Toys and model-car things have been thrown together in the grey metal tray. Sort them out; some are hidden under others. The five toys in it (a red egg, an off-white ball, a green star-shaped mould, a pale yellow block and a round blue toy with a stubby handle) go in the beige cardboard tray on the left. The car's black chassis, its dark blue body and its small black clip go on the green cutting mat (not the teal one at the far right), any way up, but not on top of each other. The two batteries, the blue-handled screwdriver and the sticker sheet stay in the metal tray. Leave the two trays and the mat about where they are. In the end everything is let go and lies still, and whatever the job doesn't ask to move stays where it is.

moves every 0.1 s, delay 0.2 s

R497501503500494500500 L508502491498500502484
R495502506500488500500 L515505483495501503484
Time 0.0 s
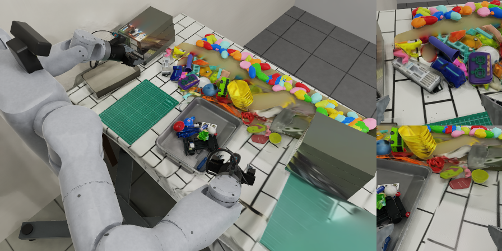C555 R540716363530559575593501463078e474635271 L449718484563560549561500421079e339699425

R494503510499482499500 L529506470492502504492e531510507
R492503512499478499500 L534508464490501506500e535503521
R491504514499474500500 L542507456490502507500
R491505515499472499500 L544508455490502507500
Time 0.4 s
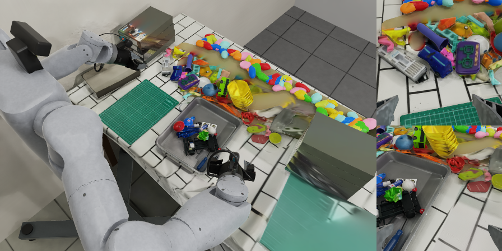C555 R536717366514559580598501483078e479636273 L456721476559569543561496421063e348702426

R492504516500474499500 L547508452488503507500e558504506
R492503516500477500500 L546508453488503508500e559500503
R494503513499482499500 L546507454489502508500
R496502511500485499500 L546508452488502507500
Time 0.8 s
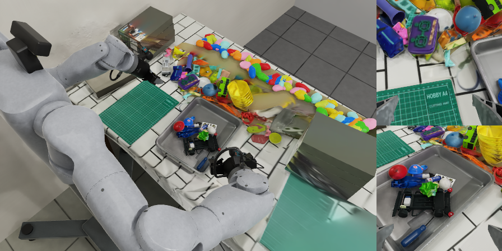C555 R531719371483560578598501521078e489639281 L472726457550582529561490421063e369703431

R499500506500492500500 L546509451487502507500e551478519
R502500504 L544509454488502508500e550472521
L542509459491502509500
L543509455489502509500
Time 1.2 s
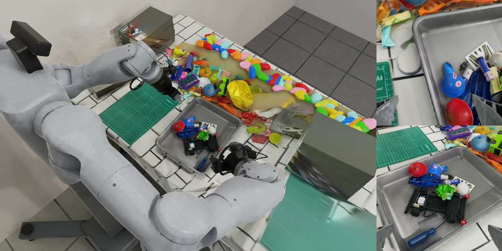C555 R529720374470560574593501537078e495641287 L490731437541591511561482423063e391699432

L540509456489502508500e549473489
L536508461490502506500e543470493
L526507474494501505500
L519505480496500504500
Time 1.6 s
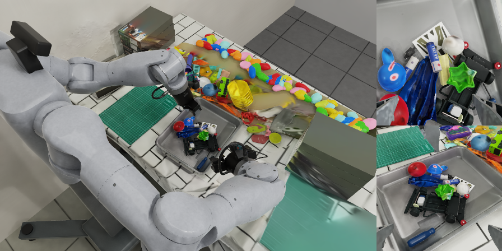C555 R529720374470560574593501537078e495641287 L506736419530595494561476424063e410689430

L510502489498500502500
L504500496e505492504
Le502494506
L500500504
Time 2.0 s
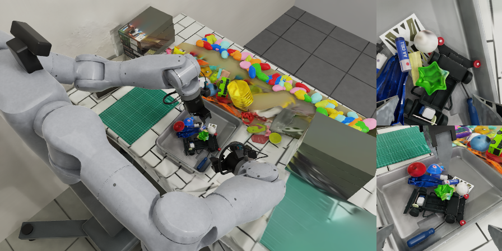C555 R530720374470560574593501537078e495641288 L513737412525596489562475426063e419683427

L499500502
L499501502
L500501501
hold
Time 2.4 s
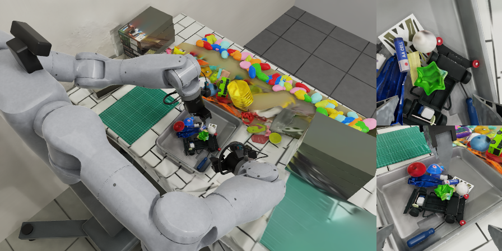C555 R530720374470560574593501537078e495641288 L513737412525596489562475425063e419682428

hold
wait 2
L501503499499494501500
L502508499498487503500
L502513497497480504500
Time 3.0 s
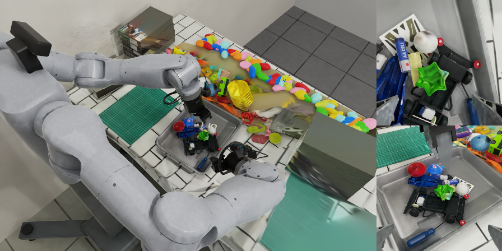C555 R530720374470560574593501537078e495641288 L513738413525596490563475427063e420682428

L503516496497476505500e507496493
L503518495497474505500e509493492
L504518499499473505500
L503516497498476505500
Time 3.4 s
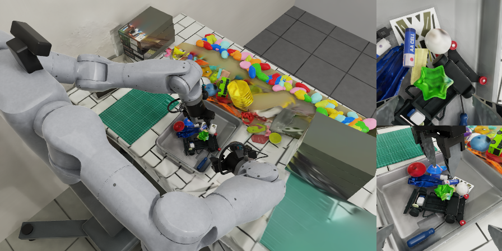C555 R530720374470560574593501537078e495641288 L514743412523597493584477452063e422681424

L503514495497479504500
L504515496498487503500
L504516496499495501500
L502513498e506492496
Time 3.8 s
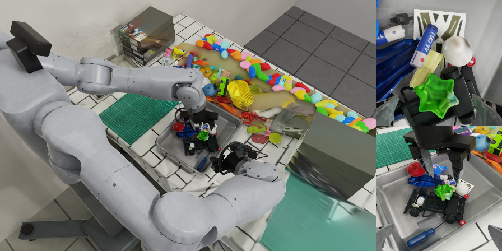C555 R530720374470560574593501537078e495641288 L516750412518598498597482482063e426679419

L501511498e505492498
L501510503
L501510500
L501505498
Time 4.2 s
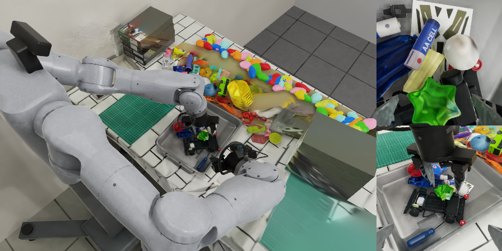C555 R530720374470560574593501537078e495641288 L517756412518598497597482486063e428676417

L500501498
hold
hold
hold
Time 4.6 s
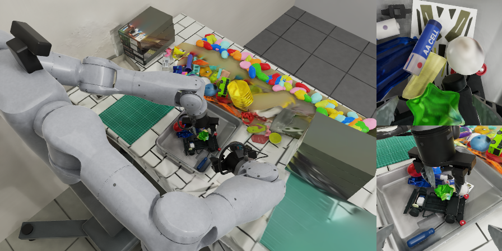C555 R530720374470560574593501537078e495641288 L517758412518598498597482486063e429675416

hold
L500500499500500500460
L500500499500500500460
L500500499500500500460
L500500499500500500464
L500500499500500500464
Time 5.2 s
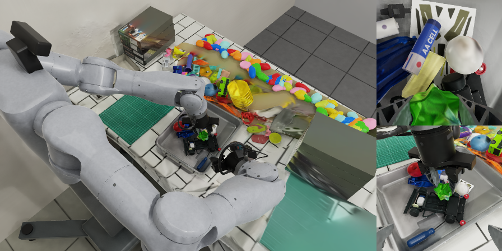C555 R530720374470560574593501537078e495641288 L517757411518598498597482486036e429675416

L500500500500500501464
hold
hold
hold
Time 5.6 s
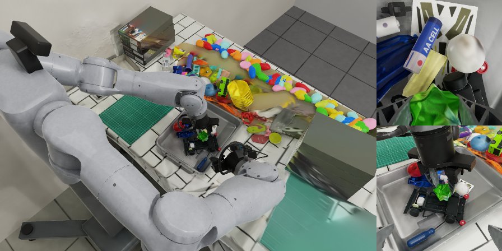C555 R530720374470560574593501537078e495641288 L517758411517599498597483485036e429675415

hold
hold
hold
hold
hold
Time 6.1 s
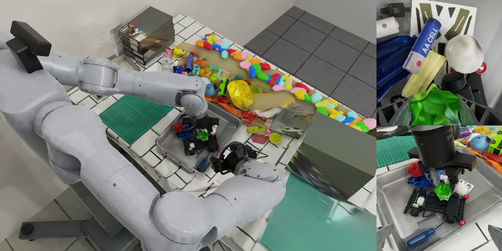C555 R530720374470560574593501537078e495641288 L517757411517599498597483486036e429675415

hold
L500488499
L500476500500501500490
L493464506499512501490
L485456512498522502490
L469466528499525502490
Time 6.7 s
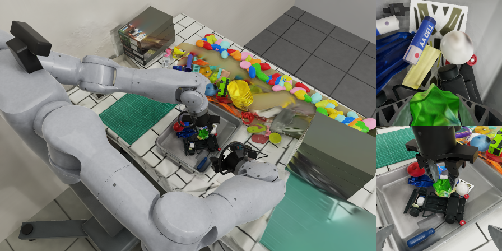C555 R530720374470560574593501537078e495641288 L516751410516599496597484481036e428675419

L454481538499525503490e467507552
L444496544499523504490e460499561
L442500547501523504490
L440502548501523504490
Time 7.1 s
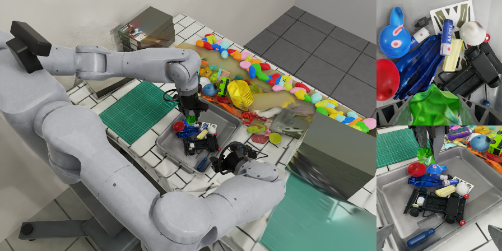C555 R530720374470560574593501537078e495641288 L502739419509599486584485448036e418677435

L441502546501523503490
L441502545501523504490
L441501543500523504490e460477534
L441501544500523504490
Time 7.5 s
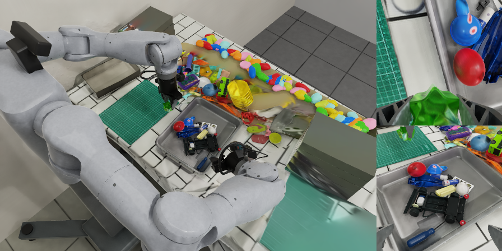C555 R530720374470560574593501537078e495641288 L478739435499599484561487421036e402671455

L440501545500523504490
L433499553503524506490e511366510
L419498561502529507490e508381499
L401496573501533510490e493403498
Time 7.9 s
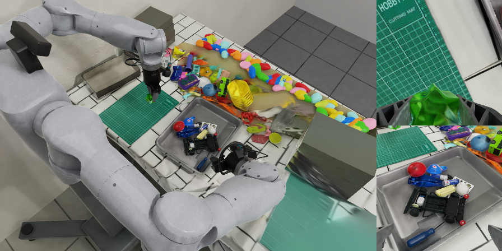C555 R530720374470560574593501537078e495641288 L462740445493598482536486408036e393652466

L386493580500536512490e478423500
L375491582498539514490e470437501
L369490579497540516490e468446500
L368496574496543517490e472458499
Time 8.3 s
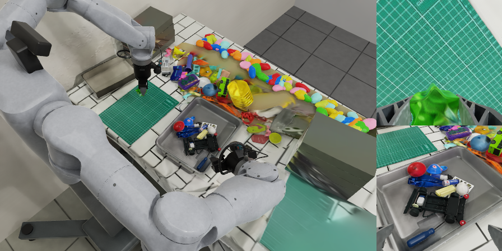C555 R530720374470560574593501537078e495641288 L449741458490599488509489401036e394631467

L372503568496544517490e476471500
L394522550496541516490e490495502
L424538532497534513490e503517503
L465538510498518507490
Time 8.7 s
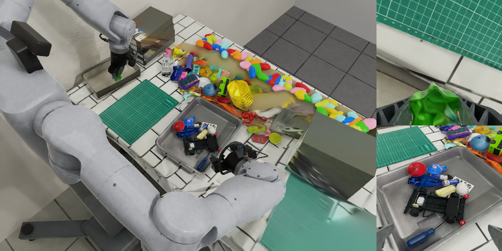C555 R530720374470560574593501537078e495641288 L417744480475597496464487408036e388622467

L491531500499511503490
L496523499500506501490
L495519499
L497510500
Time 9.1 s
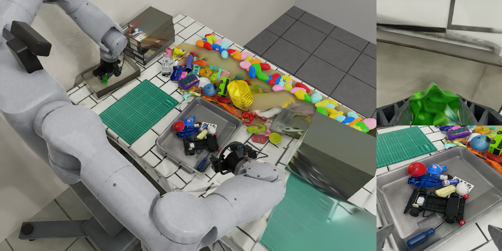C555 R530720374470560574593501537078e495641288 L403757485466594502442481421036e390628468

L499504499
hold
hold
hold
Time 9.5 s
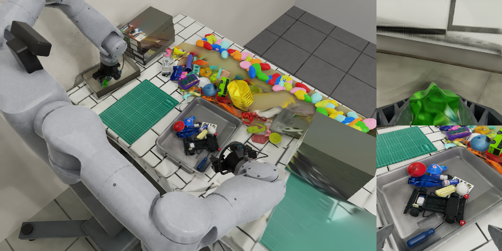C555 R530720374470560574593501537078e495641288 L402760485466594502441481421036e391631468

L500501500500500500535
L500501500500500500535
L500500500500500500529
L500500500500500500509
hold
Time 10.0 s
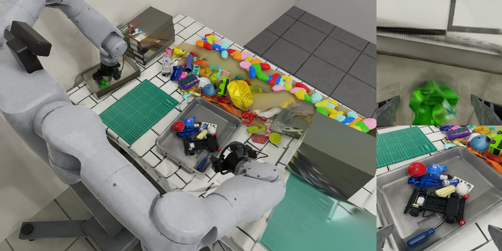C555 R530720374470560574593501537078e495641288 L402760485466594502441481421065e391631468

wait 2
L502489500
L503477500
L508462499501499499500
L512453497501498497500
